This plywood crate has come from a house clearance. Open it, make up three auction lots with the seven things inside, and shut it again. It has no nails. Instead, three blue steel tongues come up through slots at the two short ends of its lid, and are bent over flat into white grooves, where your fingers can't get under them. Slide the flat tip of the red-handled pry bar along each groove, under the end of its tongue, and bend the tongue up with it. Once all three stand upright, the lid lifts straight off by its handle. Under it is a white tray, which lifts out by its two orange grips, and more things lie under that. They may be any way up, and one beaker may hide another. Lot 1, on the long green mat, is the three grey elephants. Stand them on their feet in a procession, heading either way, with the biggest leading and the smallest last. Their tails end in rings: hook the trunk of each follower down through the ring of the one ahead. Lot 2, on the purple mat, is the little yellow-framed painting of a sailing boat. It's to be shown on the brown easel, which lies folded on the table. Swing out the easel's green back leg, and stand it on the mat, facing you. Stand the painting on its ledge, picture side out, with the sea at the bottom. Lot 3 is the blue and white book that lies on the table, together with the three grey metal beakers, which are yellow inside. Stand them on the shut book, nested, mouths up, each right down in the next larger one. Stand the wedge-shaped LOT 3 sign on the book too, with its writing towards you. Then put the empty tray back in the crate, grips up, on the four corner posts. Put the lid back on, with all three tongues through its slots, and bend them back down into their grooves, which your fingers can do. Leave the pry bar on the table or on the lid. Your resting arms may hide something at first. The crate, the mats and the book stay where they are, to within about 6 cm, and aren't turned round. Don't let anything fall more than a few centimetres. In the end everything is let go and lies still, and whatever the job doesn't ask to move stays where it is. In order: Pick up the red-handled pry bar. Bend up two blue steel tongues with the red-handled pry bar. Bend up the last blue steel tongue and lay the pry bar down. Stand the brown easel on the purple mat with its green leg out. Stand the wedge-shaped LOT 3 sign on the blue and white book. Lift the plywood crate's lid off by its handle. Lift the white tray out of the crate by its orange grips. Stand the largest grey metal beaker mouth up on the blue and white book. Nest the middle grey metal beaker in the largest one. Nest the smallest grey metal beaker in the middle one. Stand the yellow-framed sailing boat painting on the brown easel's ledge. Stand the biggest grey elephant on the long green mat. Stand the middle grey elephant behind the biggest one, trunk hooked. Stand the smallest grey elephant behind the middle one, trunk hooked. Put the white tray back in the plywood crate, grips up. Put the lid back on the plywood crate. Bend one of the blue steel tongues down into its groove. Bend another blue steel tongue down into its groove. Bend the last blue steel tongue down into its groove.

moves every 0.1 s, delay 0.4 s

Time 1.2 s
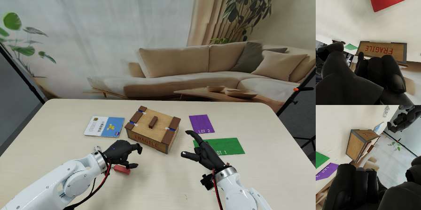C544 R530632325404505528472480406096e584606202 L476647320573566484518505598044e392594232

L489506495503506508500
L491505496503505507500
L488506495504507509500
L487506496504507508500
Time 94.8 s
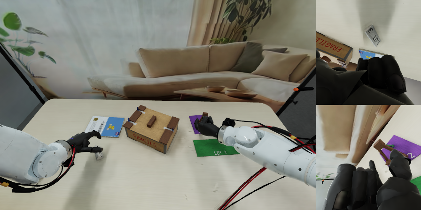C544 R565644374527554580594502467055e612576262 L427649337566574509457528586088e404531289

L486507502504506510500
L486507502504505510500
L491504501502503505500
L493504501501503504500
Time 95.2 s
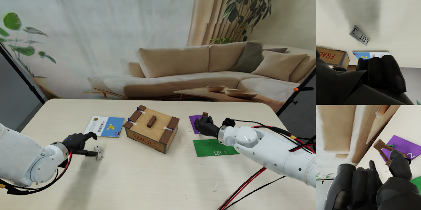C544 R565644374527554580594502467055e612576262 L420653338555583509462515591088e406534291

L492504501502503505500
L492504501503503505500
L492503501502503505500
L492503501502503505500
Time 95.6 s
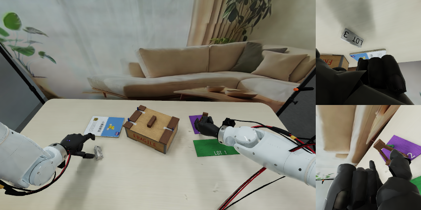C544 R565644374527554580594502467055e612576262 L416655338547588510467508594088e407537292

L493503502502503505500
L494503501501502504500
L497501501
hold
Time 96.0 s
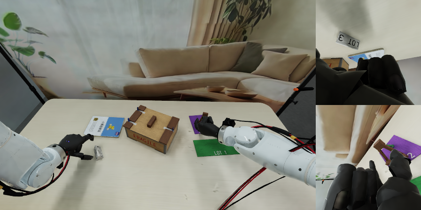C544 R565644374527554580594502467055e612576262 L414656338542590511471502596088e408538293

hold
hold
L504510503500497500500
L507519505500495500500
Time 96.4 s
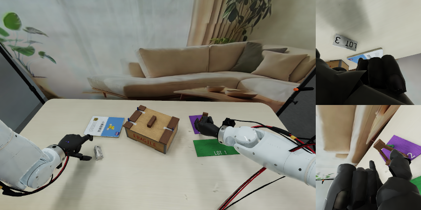C544 R565644374527554580594502467055e612576262 L412657338539591511472500596088e409540293

L510520504500496499500
L506512503
L505510502
L504510503
L505510502
L503508502
